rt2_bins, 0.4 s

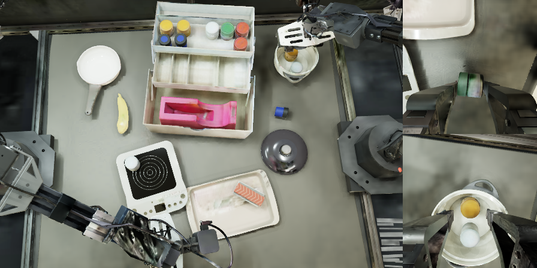R 302 -279 68, 27 4 -96, 14 -99 0, 43. L -210 82 38, -1 -1 -100, -98 -18 2, 34. Camera -185 -2 943, 27 -1 -96, -4 -100 0

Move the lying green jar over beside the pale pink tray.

0 128 128 110 128 128 128 82 128 128 121 128 128 128 175
